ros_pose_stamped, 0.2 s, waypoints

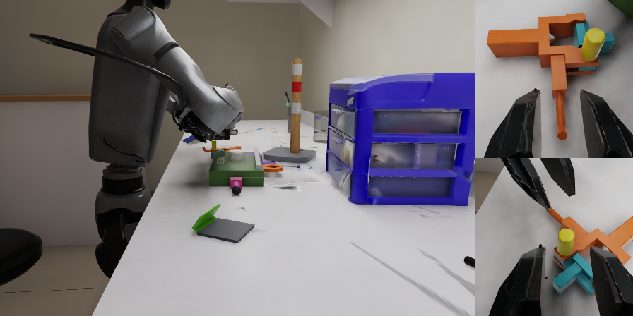R 160 136 65, -9 88 -47, 99 11 0, 28. L 144 216 46, 57 -57 -60, -71 -70 -1, 25. Camera 85 -795 208, 14 97 -21, 99 -14 0
right_pose: {position: {x: 0.1604, y: 0.1363, z: 0.0649}, orientation: {x: -0.574, y: -0.636, z: -0.344, w: 0.384}}
right_gripper: {position: 0.0285}
left_pose: {position: {x: 0.1443, y: 0.2163, z: 0.0462}, orientation: {x: 0.823, y: -0.347, z: 0.416, w: 0.171}}
left_gripper: {position: 0.0248}

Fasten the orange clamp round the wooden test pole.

right_gripper: {position: 0.0283}
left_pose: {position: {x: 0.1405, y: 0.2195, z: 0.0460}, orientation: {x: 0.827, y: -0.333, z: 0.419, w: 0.171}}
left_gripper: {position: 0.0257}
